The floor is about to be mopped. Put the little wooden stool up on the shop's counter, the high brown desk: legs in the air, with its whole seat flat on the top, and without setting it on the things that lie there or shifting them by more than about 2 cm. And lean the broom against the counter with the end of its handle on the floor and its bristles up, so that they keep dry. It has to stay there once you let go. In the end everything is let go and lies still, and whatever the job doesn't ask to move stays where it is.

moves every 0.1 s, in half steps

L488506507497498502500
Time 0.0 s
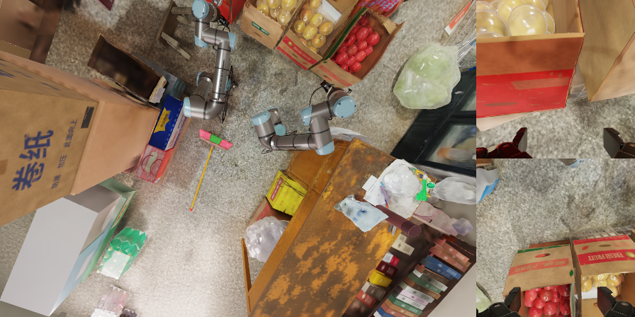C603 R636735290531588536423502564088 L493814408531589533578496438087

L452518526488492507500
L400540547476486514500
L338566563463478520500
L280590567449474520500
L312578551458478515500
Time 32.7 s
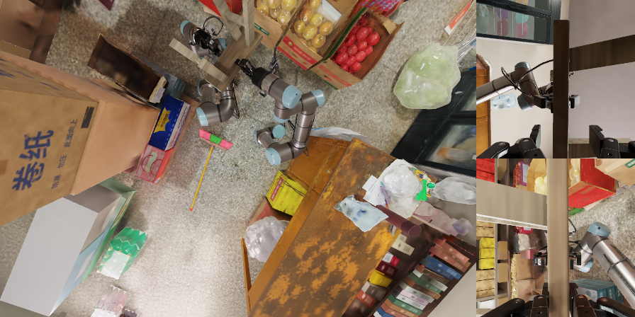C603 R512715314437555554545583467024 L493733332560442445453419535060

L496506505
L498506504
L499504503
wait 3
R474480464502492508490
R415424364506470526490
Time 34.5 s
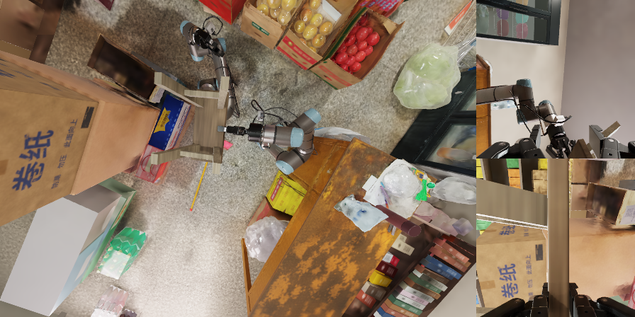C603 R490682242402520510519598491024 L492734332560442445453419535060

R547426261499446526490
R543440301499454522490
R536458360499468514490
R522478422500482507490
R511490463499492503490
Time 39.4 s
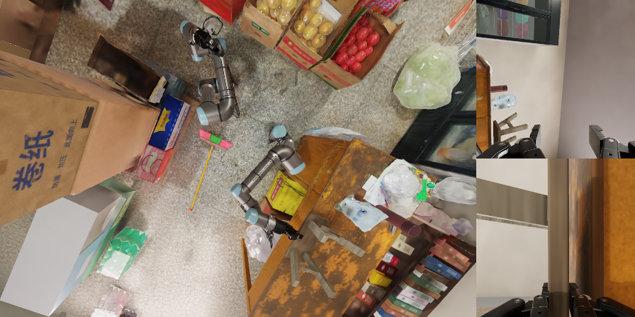C603 R600706093590500457500600500024 L492734332560442445453419535060

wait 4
R500506500
R500514500
R500518500
R501520502
R504520502
R504518502
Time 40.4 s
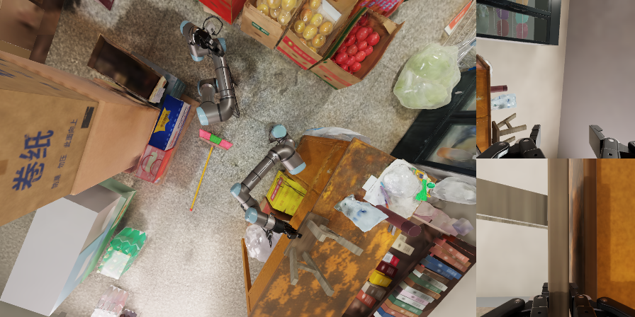C603 R600709092590500457500600500024 L492734332560442445453419535060

R504518502
R504516502
R503514501
R503512501
R503512501
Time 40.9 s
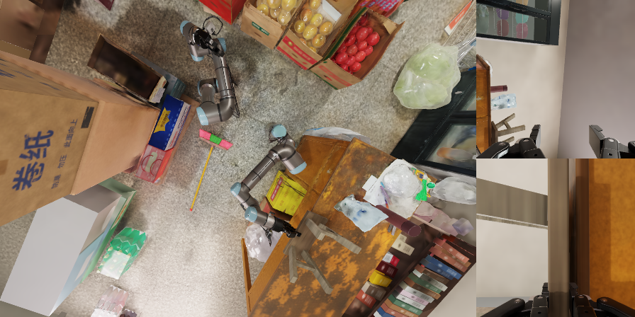C603 R600711092590500457500600500024 L492734332560442445453419535060

R504510502
R504510502
R504508502
R504508502
R504506502
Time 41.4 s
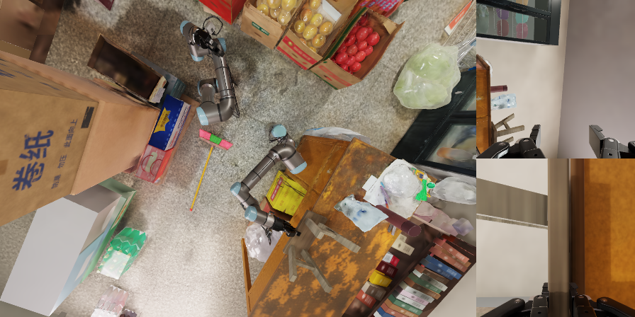C603 R600713092590500457500600500024 L492734332560442445453419535060

R503506501
R503506501
R503508501
R503508501
R503508501
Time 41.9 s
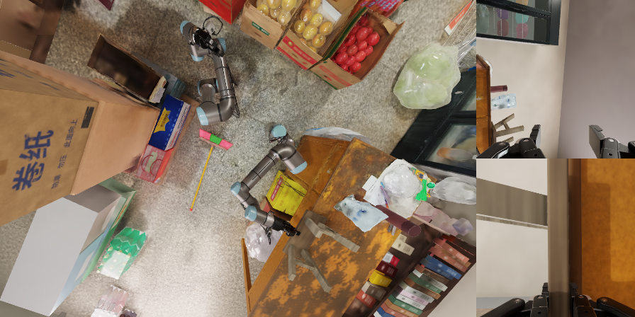C603 R600714092590500457500600500024 L492734332560442445453419535060

R504508502
R504508502
R502506503
R501504502
R501504502
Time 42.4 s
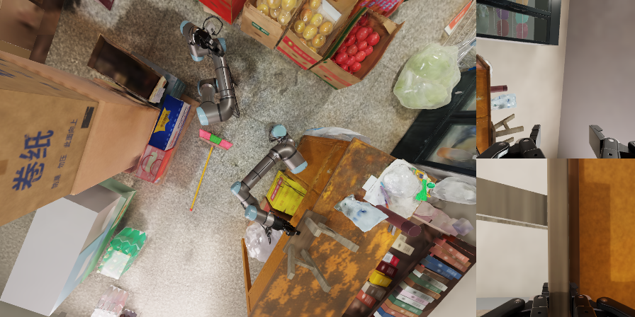C603 R600715092590500457500600500024 L492734332560442445453419535060

R501504502
R501504502
R501504502
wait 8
R501502502500500500516
R499502503500500500516
R491502508500500500516
R482504513500498500516
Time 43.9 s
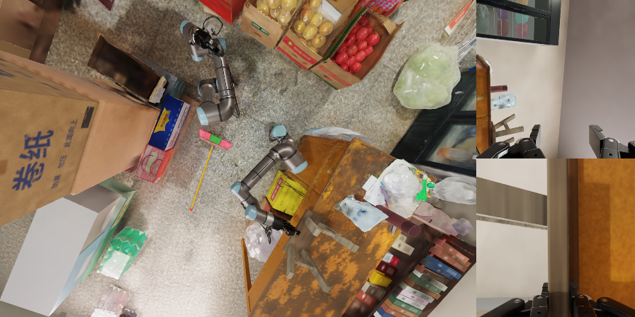C603 R600715093590500457500600500031 L492734332560442445453419535060

R472502516500498500516
R465500519
R460498519
R458494520
R460490519
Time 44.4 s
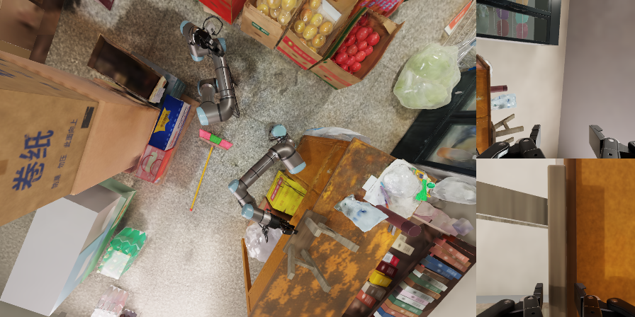C603 R595715095591500458500600500040 L492734332560442445453419535060

R459486517
R469476514
R476470510501502502500
R489466502
R501464497502500503500
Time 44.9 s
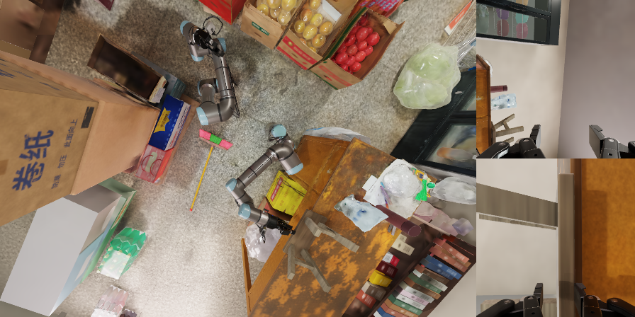C603 R591711097590500457500600500040 L492734332560442445453419535060

R514470492
R524478486
R534486482
R537494480
R539498479
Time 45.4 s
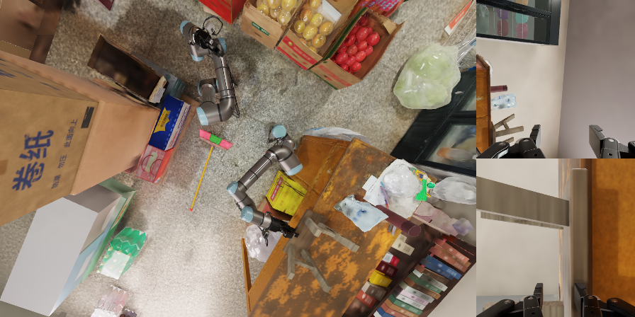C603 R594708096591502458499600501040 L492734332560442445453419535060

R541500478
R543500479
R544500481
R545500483
R544500484
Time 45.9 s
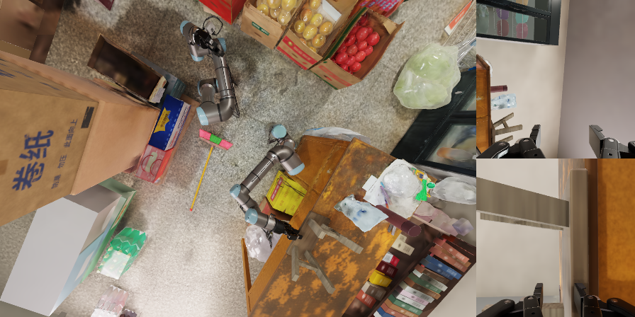C603 R600708092591502458499600501040 L492734332560442445453419535060

R534500487
R532498488
R531498489
R531498489
R529500490
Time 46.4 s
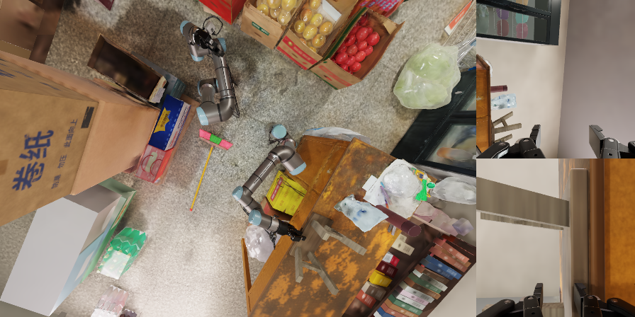C603 R604708090591502458499600501040 L492734332560442445453419535060

R526500489
R524500490
R523500491
R519500493
R511498498
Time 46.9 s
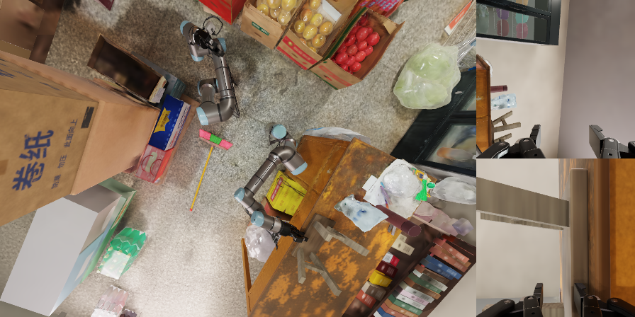C603 R608708089591502458499600501040 L492734332560442445453419535060

R503496501
R498496504
R494494506
R492494507
R491496505
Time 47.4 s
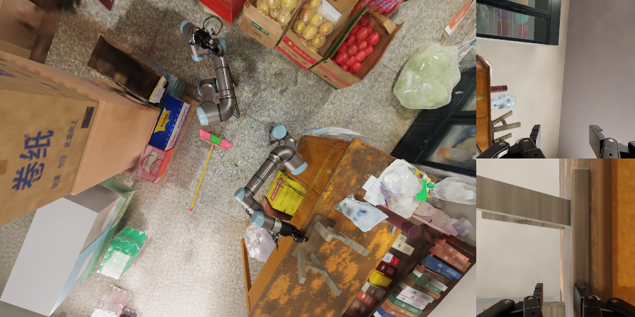C603 R608707089591502458499600501040 L492734332560442445453419535060

R491496505
R490498503
R490498503
R492498502
R492498502
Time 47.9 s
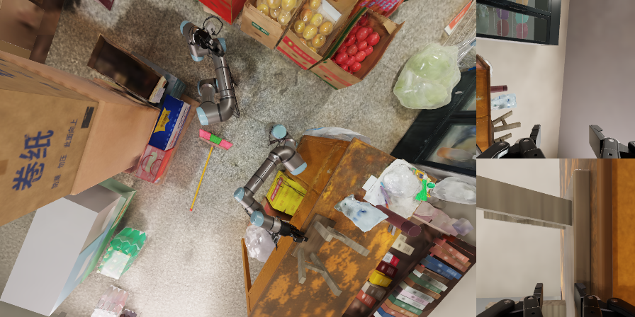C603 R607707090591502458499600501040 L492734332560442445453419535060

R492498502
R492498502
R490498503
R490498503
R490496503
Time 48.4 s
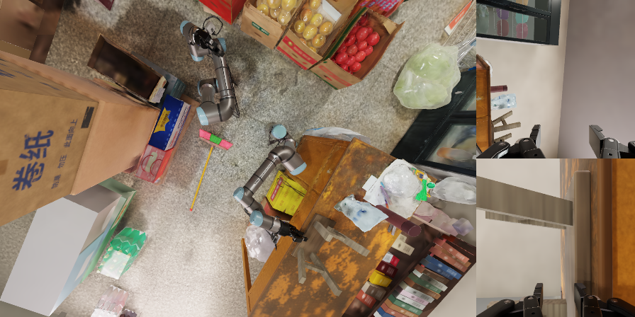C603 R606706090591502458499600501040 L492734332560442445453419535060

R492498502
R494498501
R496500500
R496500500
hold
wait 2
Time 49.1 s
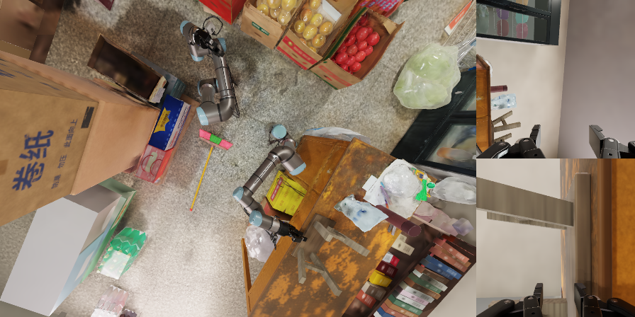C603 R605706090591502458499600501040 L492734332560442445453419535060

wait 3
R494496510498502504500
R475488540492508514500
R451478582484518528500
R428476630477528548500
R414484674474538571500
R406506699479550591500
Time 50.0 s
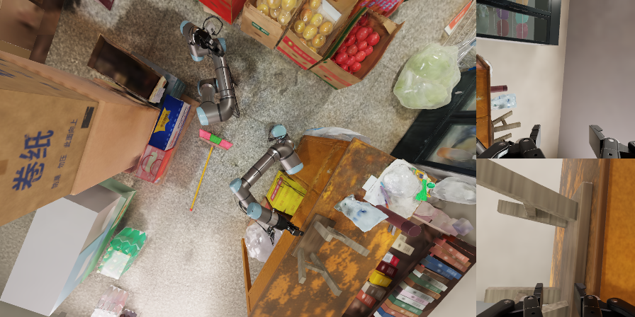C603 R598703101586510450485599494040 L492734332560442445453419535060

R400538709488560607500
R395568704502570617500
R389594690514578619500
R383606671524584616500
R380604652531582605500
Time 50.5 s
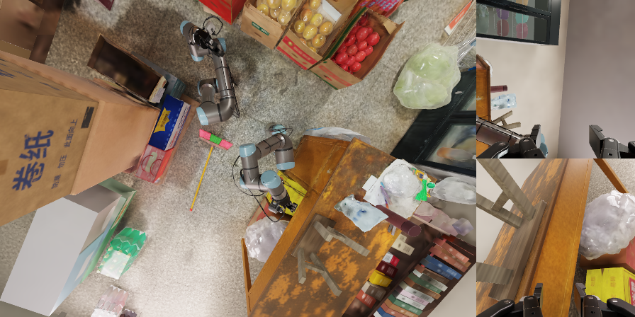C603 R580713134542551425430571509040 L492734332560442445453419535060

R389590628533574587500
R412566596529558564500
R441542565520540542500
R467524538511524523500
R483512519505512513500
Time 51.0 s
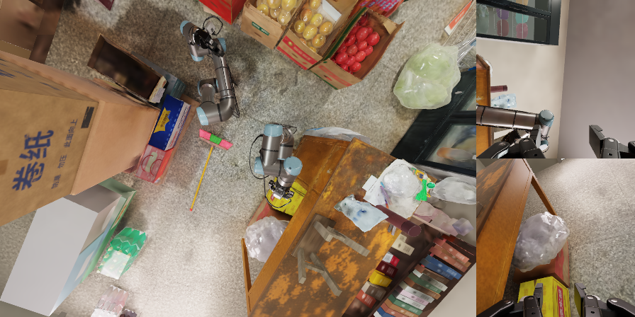C603 R568722147501568427418543538040 L492734332560442445453419535060

R493506509503506505500
R498502504
hold
hold
hold
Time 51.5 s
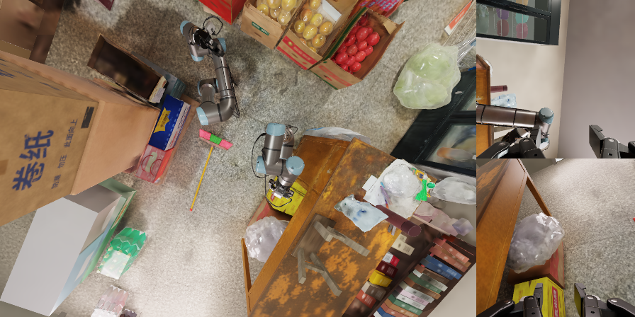C603 R567723148499569427418541540040 L492734332560442445453419535060

hold
R494506501
R471522510504498500500
R436548521510496501500
R394580537515494503500
